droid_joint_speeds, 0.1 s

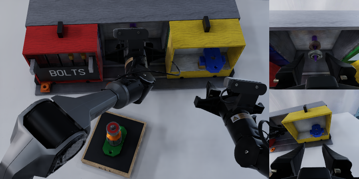R joints 30 83 -25 42 -31 -14, 346 -194 125, 89 8 -44, 0 -98 -18, 47. L joints -43 128 -88 -87 -39 61, 513 25 90, 90 6 -44, 6 -100 -1, 55. Camera -9 17 755, 48 0 -88, 1 -100 0

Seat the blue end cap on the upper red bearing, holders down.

[-0.19, 0.70, -0.19, -0.57, -0.57, 0.12, 0.43, -0.17, -0.23, 0.50, 0.25, -0.13, -0.41, 0.44]
